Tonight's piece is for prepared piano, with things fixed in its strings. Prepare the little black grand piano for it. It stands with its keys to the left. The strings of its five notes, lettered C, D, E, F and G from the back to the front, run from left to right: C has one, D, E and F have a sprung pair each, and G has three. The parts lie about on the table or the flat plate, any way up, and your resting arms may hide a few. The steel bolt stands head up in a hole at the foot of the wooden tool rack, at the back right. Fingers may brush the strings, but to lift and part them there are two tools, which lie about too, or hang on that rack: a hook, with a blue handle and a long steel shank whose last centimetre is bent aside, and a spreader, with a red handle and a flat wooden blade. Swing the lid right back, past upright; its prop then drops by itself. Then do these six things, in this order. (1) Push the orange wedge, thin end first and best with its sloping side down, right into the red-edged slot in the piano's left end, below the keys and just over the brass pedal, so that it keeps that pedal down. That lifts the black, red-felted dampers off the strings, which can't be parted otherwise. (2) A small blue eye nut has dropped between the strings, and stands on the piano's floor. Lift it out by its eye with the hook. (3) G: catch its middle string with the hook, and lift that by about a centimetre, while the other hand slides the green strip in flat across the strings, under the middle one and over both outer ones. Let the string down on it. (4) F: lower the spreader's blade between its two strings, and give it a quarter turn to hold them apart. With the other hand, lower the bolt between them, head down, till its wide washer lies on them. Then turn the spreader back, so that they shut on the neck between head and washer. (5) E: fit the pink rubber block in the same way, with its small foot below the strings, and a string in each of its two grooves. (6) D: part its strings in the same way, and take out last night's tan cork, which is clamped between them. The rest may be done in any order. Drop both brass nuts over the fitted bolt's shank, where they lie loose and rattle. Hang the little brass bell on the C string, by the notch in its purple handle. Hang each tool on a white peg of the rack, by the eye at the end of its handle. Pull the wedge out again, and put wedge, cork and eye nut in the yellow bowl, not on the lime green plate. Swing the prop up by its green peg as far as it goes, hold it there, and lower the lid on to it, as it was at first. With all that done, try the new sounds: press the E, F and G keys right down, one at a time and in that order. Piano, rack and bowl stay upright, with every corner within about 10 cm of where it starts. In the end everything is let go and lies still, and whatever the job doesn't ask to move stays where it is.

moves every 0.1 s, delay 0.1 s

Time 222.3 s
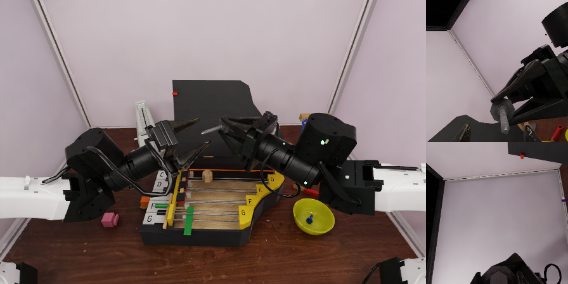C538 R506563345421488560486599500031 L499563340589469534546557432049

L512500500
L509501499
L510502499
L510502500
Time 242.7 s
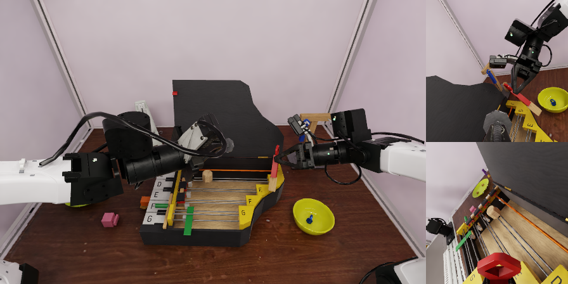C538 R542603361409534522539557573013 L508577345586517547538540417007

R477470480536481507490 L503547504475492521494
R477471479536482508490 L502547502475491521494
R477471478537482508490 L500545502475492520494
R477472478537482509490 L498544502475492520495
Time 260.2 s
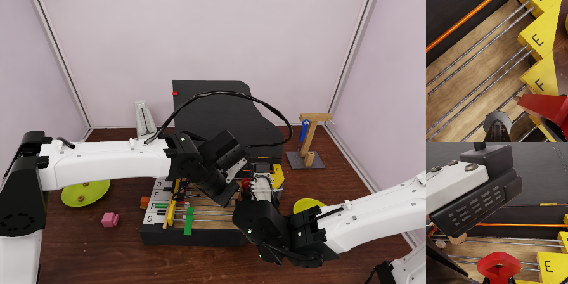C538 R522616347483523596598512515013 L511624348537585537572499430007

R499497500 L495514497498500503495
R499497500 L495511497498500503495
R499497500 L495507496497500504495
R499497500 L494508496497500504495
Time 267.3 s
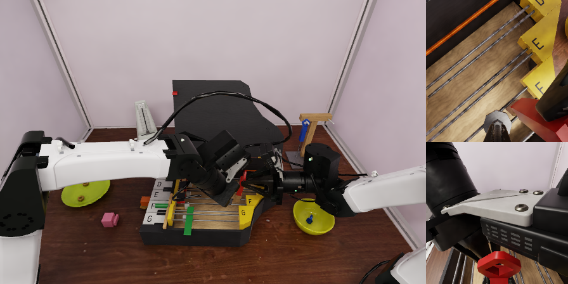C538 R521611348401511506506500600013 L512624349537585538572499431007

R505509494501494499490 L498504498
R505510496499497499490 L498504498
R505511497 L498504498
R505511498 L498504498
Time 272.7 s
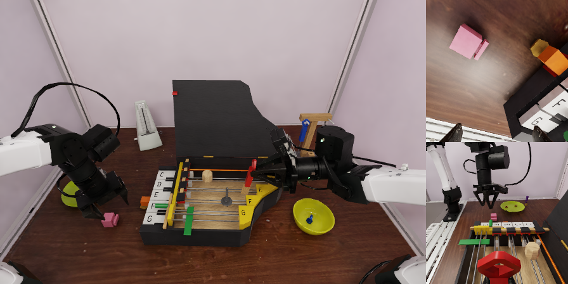C538 R525600347401512503503500600013 L433629338521598502573483566067

L485486521502474489500
L485487521502474489500
L486488521502474490500
L486489521502474491500
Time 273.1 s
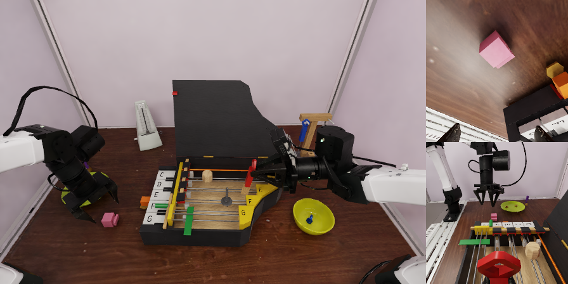C538 R525600347401512503503500600013 L428630338525597499556486582068

L486490521502475491500
L486491522501474492500
L486493522500474492500
L486495522500474493500
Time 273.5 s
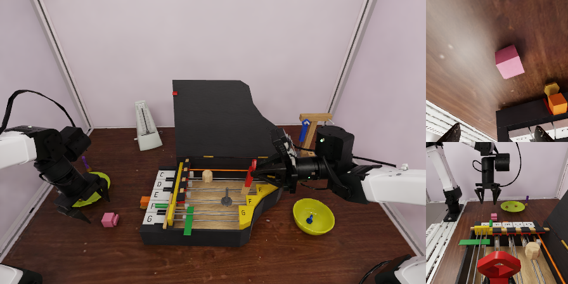C538 R525600347401512503503500600013 L422631339530595497534492594068

L486495522500474493500
L486495522500474494500
L489498523501476494500
L492502522502479495500
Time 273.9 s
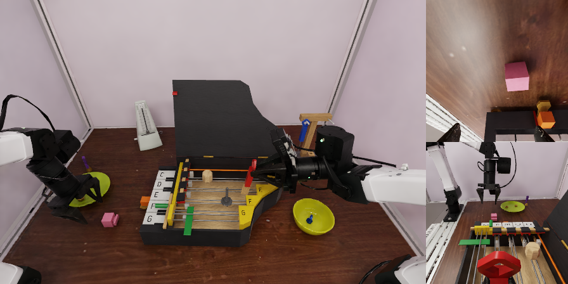C538 R525600347401512503503500600013 L418633340534594495512502599068

L494503522504482496500
L496499525507487497500
L498497528511491498500
L500497529513494498500
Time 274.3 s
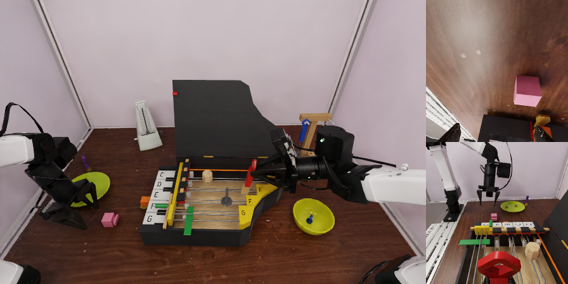C538 R525600347401512503503500600013 L417637338537592490500511599068

L501498528514496499500
L502499528514497499500
L503499528514497499500
L502497529514497499500
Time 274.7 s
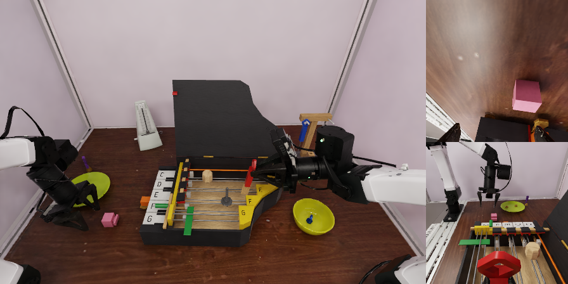C538 R525600347401512503503500600013 L417639338537592490498511599068

L502494529514498499500
L502492529514498499500
L502491528514499499500
L502490527514499499500
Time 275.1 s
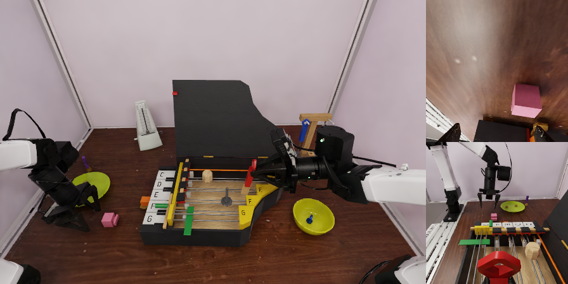C538 R525600347401512503503500600013 L417640338537592491497511599068

L502490527514499499500
L501490527514499499500
L501490527514499499500
L501490527514499499500
L501490527514499499500
L501490527514499499500
L501490525513499499500
L501490522511499499500
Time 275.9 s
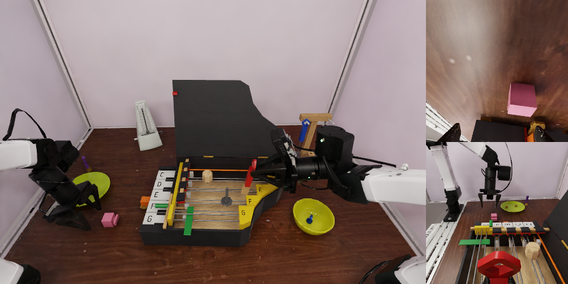C538 R525600347401512503503500600013 L418640341538592495497507600068

L501491518509499500500
L500491515508499500500
L500491514507499500500
L500491513507499500500
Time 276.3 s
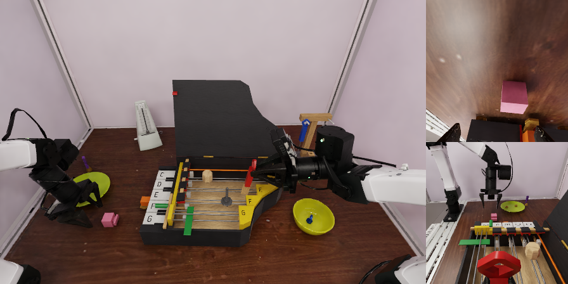C538 R525600347401512503503500600013 L418640342538592496497505600068

L500491513507499500500
L500491513507499500500
L500492513507499500500
L500492512506499500500
L500492512506500500500
L500492512506500500500
L500492512506500500500
L500492512506500500500
L500492512506500500500
L500492512506500500500
L500492511506500500500
L500494509505500500500
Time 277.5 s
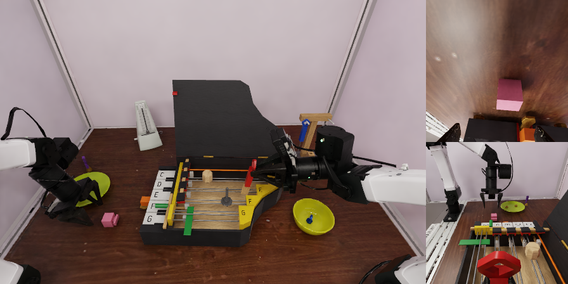C538 R525600347401512503503500600013 L418639344538593500496501600068

L500497505
L500499502
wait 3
L502505502
L504511503501501499500
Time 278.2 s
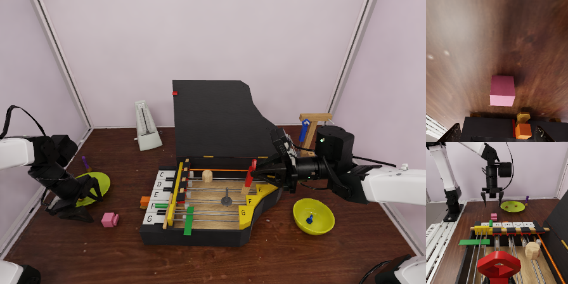C538 R525600347401512503503500600013 L418638345538593502496500600068

L507519503501502499500
L508526501499503499500
L508531497497503499500
L506527496496502499500
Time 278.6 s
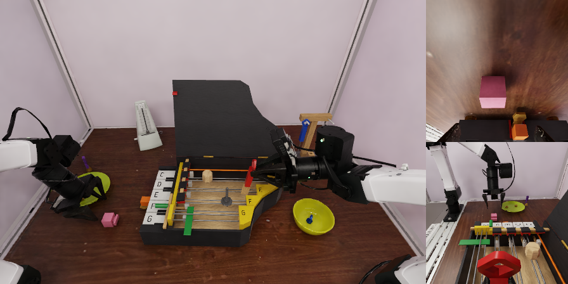C538 R525600347401512503503500600013 L419642347539592504499496600068

L505524496497501499500
L505520496
L505521494497500499500
L504521493496500500500
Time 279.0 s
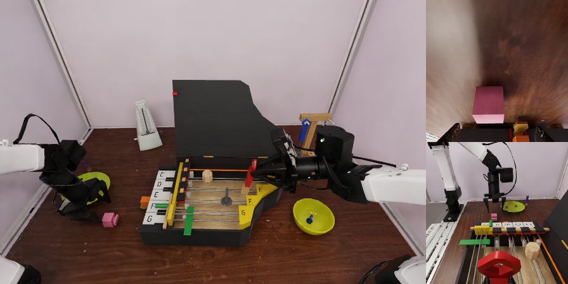C538 R525600347401512503503500600013 L421645348539592504500495600068

L503519493496500500500
L503518492496500500500
L503519492496500500500
L502518491496500500500
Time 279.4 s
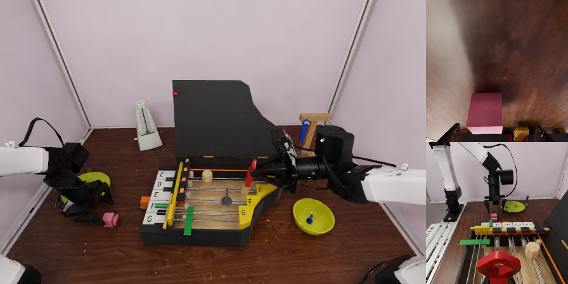C538 R525600347401512503503500600013 L422648349539592505500495600068

L501515491495500500500
L500513491496500500500
L500511491496500500500
L500511490496500500500
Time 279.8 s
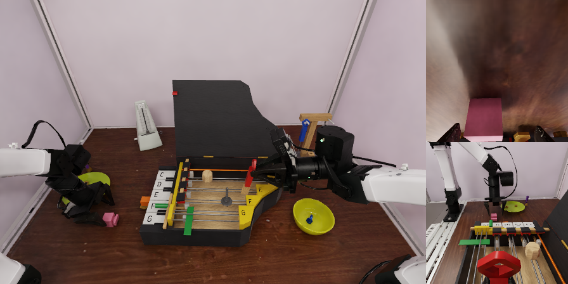C538 R525600347401512503503500600013 L422649349539592505500494600068

L500511489495500500500
L500511489495500500500
L500510489495500500500
L500510489495500500500
L500510489495500500500
L500510489495500500500
L500510489495500500500
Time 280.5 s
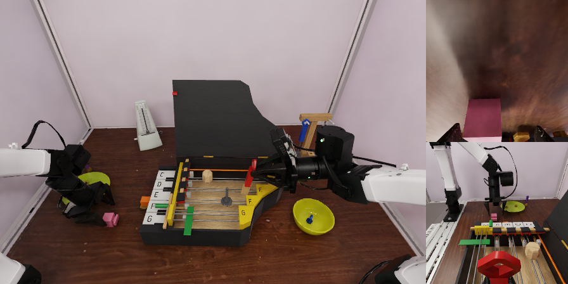C538 R525600347401512503503500600013 L422650348540592505500495600068

L500509491495500500500
L500507494497500500500
L501503497
L500501498
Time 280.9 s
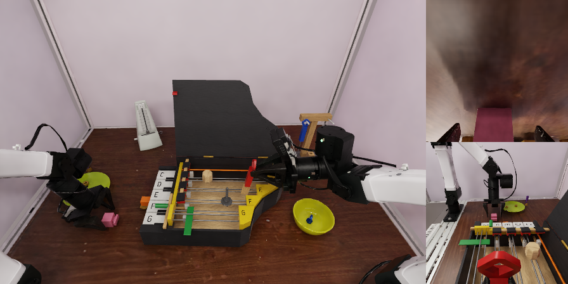C538 R525600347401512503503500600013 L422652346540592501500498600068

hold
hold
hold
R504499506 L501500500500500500460
R508498511 L500500500500500500460
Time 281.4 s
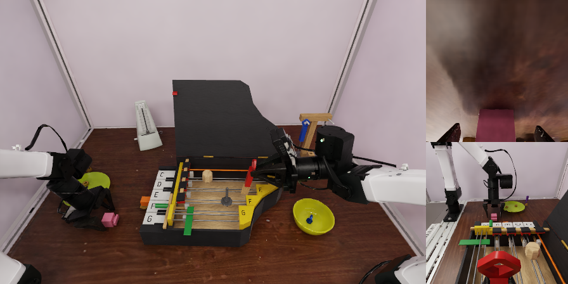C538 R525600347401512504504500600013 L422652346540592501500498600056

R517495522 L500494500500500500460
R523497530 L500488500500500500471
R520501525498497498490 L500486500500500500471
R512515515497496498490 L501472501501500501472
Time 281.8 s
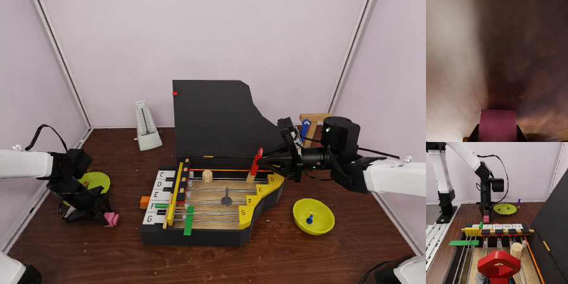C538 R532596357401510508508497600013 L422652346540592501500499600029

R503525503497495498490 L503457503502501502490
R499526497497495499490 L503459505503501502490
R498524496497496499490 L510460504507505506490
R497521493498496500490 L515467500509508511490
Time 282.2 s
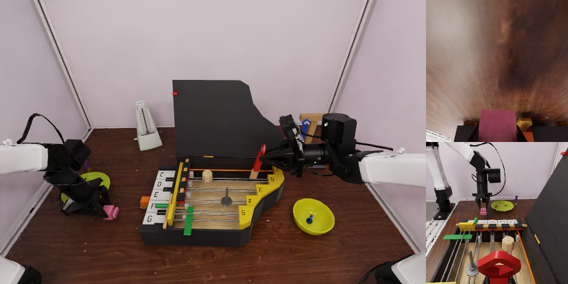C538 R532600359401512505505498600013 L425641347539592504504494600029

R497518493498497500490 L522467500512511515490
R498517494497497499490 L523464506516512517490
R498515494497498499490 L520464511518510517490
R498513494497498499490 L518466512518509518490
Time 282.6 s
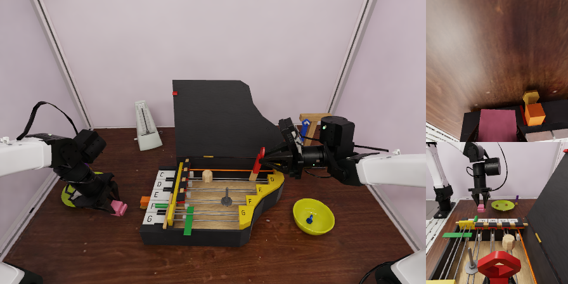C538 R532601359401511505505497600013 L435634346530595508520486597029

R498513494497498499490 L517468512518509518490
R498513494497498499490 L517467512519509518490
R498513494497498499490 L517468513520509518490
R498513494497498499490 L517470513520509519490
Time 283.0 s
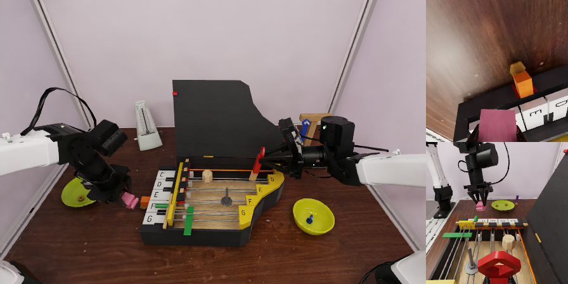C538 R532601359401511505505497600013 L444626347520596519537475590029

R498513494497498499490 L517473515520509520490
R498513494497498499490 L517474516520510520490
R498509495498498499490 L517475516521510520490
R499504497 L517474517522510519490
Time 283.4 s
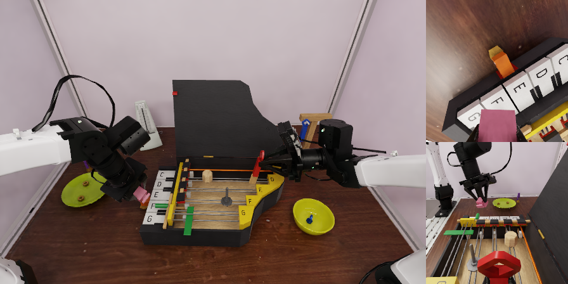C538 R532604358401512504504500600013 L454621348508594532554468578029

R499500498 L517474517523511519490
R499500498 L518474518523512519490
R499500498 L519475518523512519490
R499500498 L520476518524513519490
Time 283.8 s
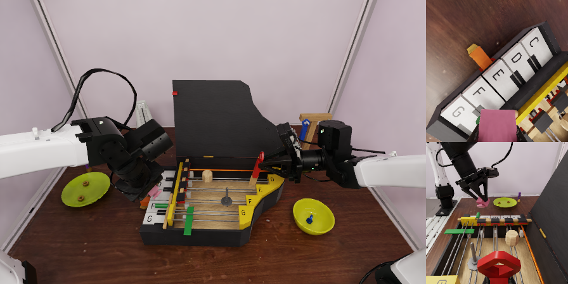C538 R532604358401512504504499600013 L462618349502590544567466566029

R499500498 L520477518524513519490
L520477519525513519490
L523476520525513518490
L526475521526514517490
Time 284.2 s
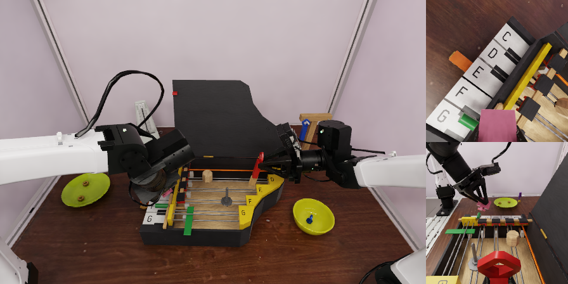C538 R532604358401512503503499600013 L469617350496582557581470550029

L529476521526514517490
L530476521527514516490
L531476521527514516490
L531476520527514515490
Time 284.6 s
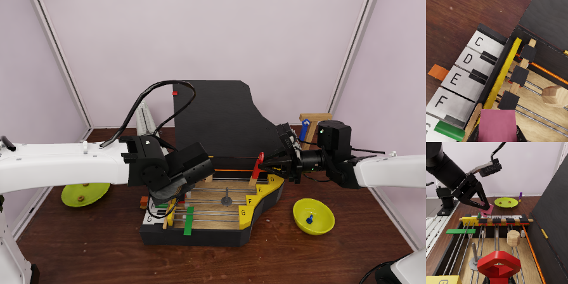C538 R532604357401512503503499600013 L478617351494572569592477531029

L532475520527514514490
L534475519528514514490
L534476519528514514490
L532479517527513514490
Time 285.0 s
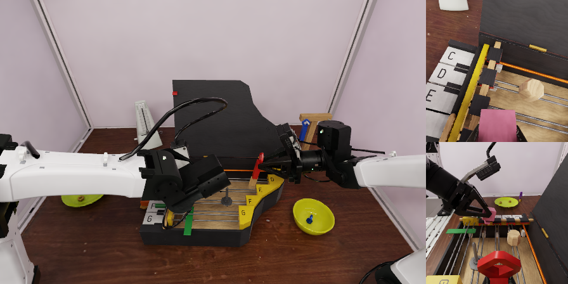C538 R532604357401512503503500600013 L489616354501557582599486509029

L522482515522509512490
L515488513519505510490
L511491512517503508490
L509494510515502507490
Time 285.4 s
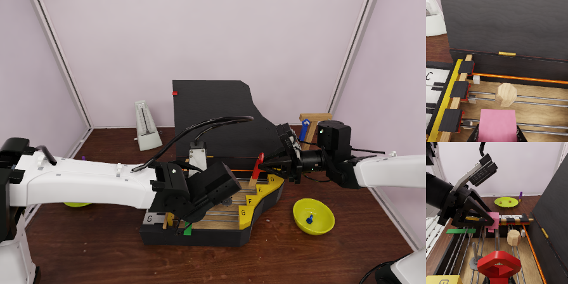C538 R532604357401512503503500600013 L494616356505549587600493498029

L507496508514501506490
L506493508513500504490
L503492507511499502490
L500493507510497501490
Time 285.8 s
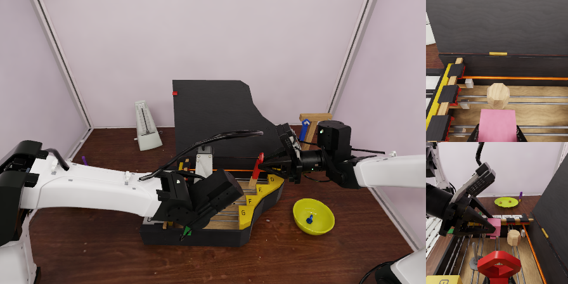C538 R532604357401512503503500600013 L497619357507545589600498493029

L499495507509496501490
L497496506508496501490
L497495506508496502490
L496492505507496501490
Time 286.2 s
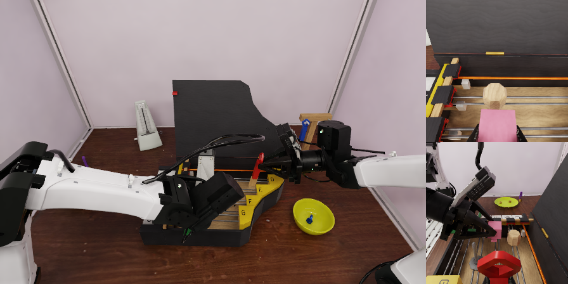C538 R532604357401512503503500600013 L497621357507544589600498493029

L497490505507496501490
L496489505507496501490
L496489505507496501490
L496489505507496501490
L496489505507496501490
L496489505507496501490
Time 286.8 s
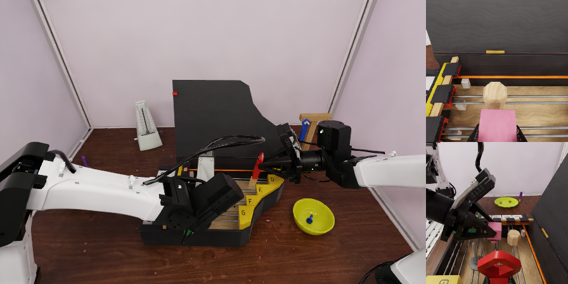C538 R532604357401512503503500600013 L497620357507543590600499493029

L497490505507496501490
L497492504506497501490
L498495503504498501490
L499496502
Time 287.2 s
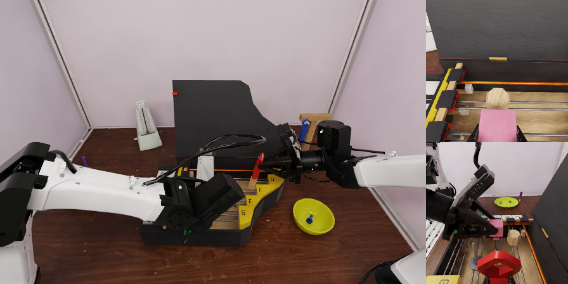C538 R532604357401512503503500600013 L496619358505539592600499495029

L499497501
L499498501
L499498501
L499498501
L499498501
L499498501
hold
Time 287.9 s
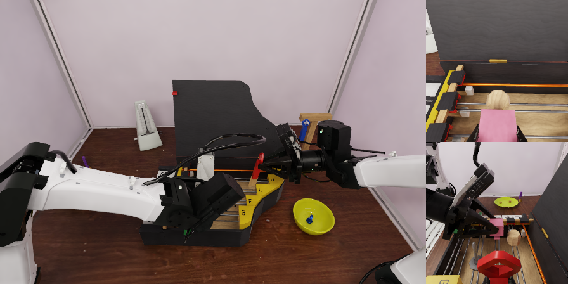C538 R532604357401512503503500600013 L496619358504539592600500495029

hold
hold
hold
hold
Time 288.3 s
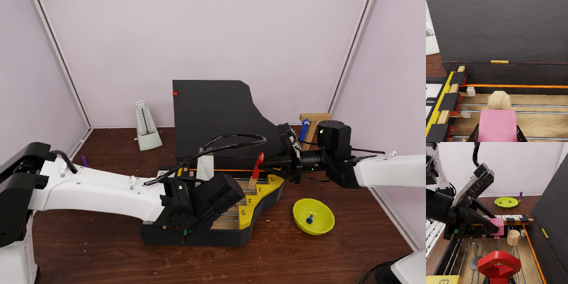C538 R532604357401512503503500600013 L496618358503538592600501496029

R500501500 L500502500
R500503500 L499504501
R500505500500500501490 L499507502499499499490
R500507500 L498511502
R500510500 L497514502
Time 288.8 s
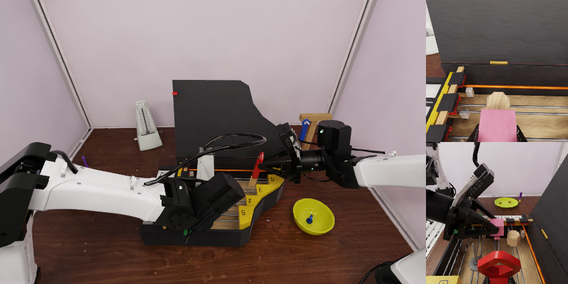C538 R532604358401512503503497600013 L496619359504538592600500496029

R500513498 L496512502
R500514497496499500490 L496511502
R501515496496499500490 L497510503
R501515496496499500490 L497509503
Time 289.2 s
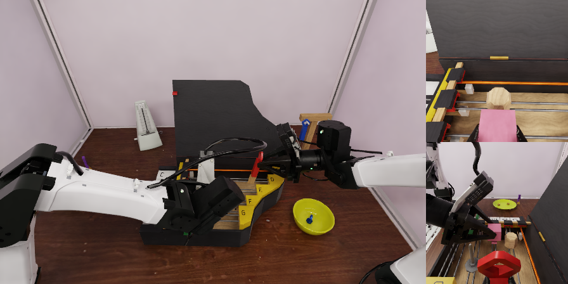C538 R531604358401511503503496600013 L496621359504538592600500496029

R501514495496500500490 L497508502
R501512495496500500490 L496506502
R501511496495500499490 L496505502
R501510496495500499490 L496504502
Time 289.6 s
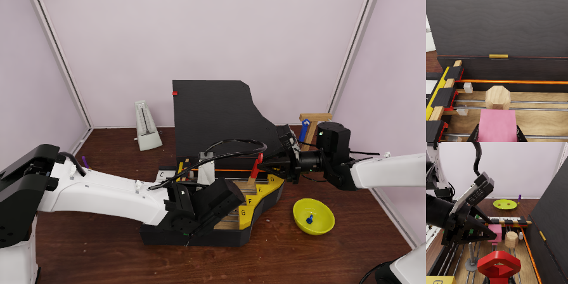C538 R531605358401510503502496600013 L497622359504538592600500496029

R501511496495500499490 L496505502
R501511496495500499490 L496505502
R501511496495500499490 L496505502
R501511496495500499490 L496505502
R501511496495500499490 L496505502
R501510497496500499490 L496504502
R501507498497500499490 L498503501
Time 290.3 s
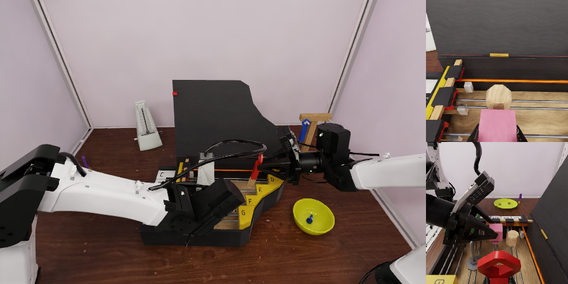C538 R532607357401511503502498600013 L496623358503538592600501496029

R500503499 L499501501
hold
hold
hold
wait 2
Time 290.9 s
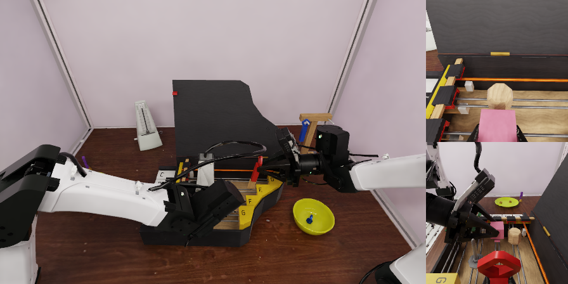C538 R532607357401511502502499600013 L496623358503538592600501496029

hold
hold
hold
R499507498498500500490
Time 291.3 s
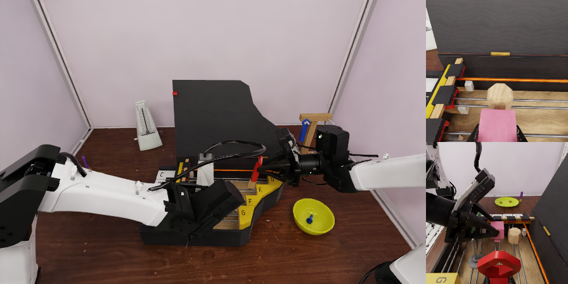C538 R532607357401511502502500600013 L496623359503538592600500497030

R498513495498500499490
R498515496
R497513500
R498510504
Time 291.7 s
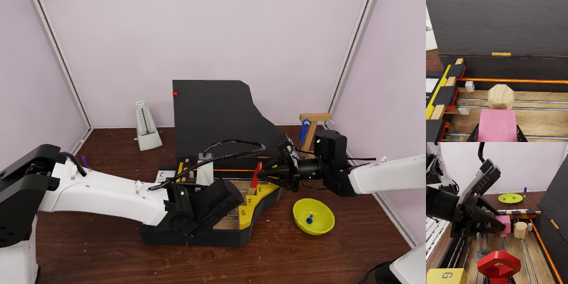C538 R531612355401513500501504600013 L496623359503538592600500497030

R498509505503502501490
R498511504503502501490
R497512504503502501490
R498508505504501501490
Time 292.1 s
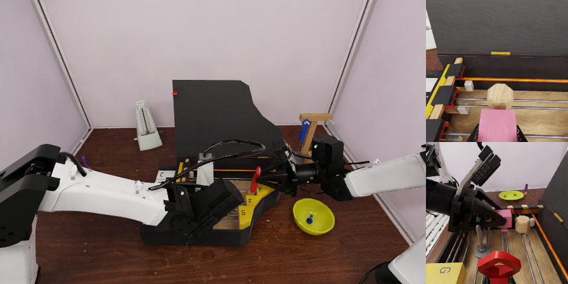C538 R531616355401513500501505600013 L496623359503539592600500496030

R499504506505501501490
R499497505505502502490
R499492504506502502490
R499493504505506502490
